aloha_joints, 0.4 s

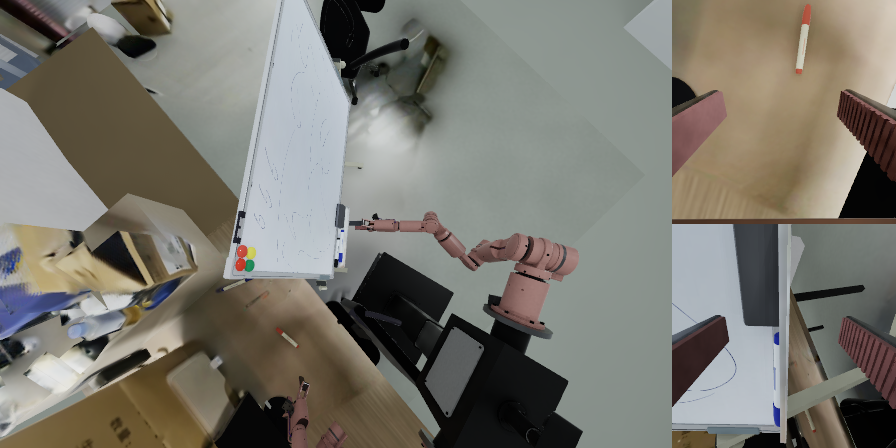R joints -102 101 117 -114 58 52 38, 527 -255 191, 83 43 -36, -36 -9 -93, 81. L joints -112 -75 101 -140 -31 135 -49, 393 433 229, 29 -2 -96, 0 -100 2, 81. Camera 531 -131 1224, 6 -9 -99, -86 -51 -1
[-1.962, -1.305, 1.756, -2.443, -0.542, 2.363, -0.862, 1.00, -1.777, 1.762, 2.045, -1.981, 1.005, 0.904, 0.668, 1.00]

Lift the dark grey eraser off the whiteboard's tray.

[-1.962, -1.305, 1.756, -2.443, -0.542, 2.363, -0.862, 1.00, -1.775, 1.807, 1.986, -1.929, 0.967, 0.839, 0.633, 1.00]
